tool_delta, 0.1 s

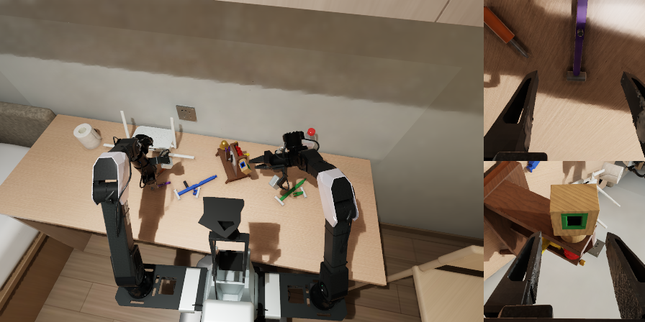R 62 810 526, -87 47 15, -49 -86 -13, 49. L -351 926 521, 9 100 5, 31 2 -95, 66. Camera 989, 1 83 56, 100 -2 0

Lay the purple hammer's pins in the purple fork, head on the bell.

R500501499499501499501 L495499503498498499501
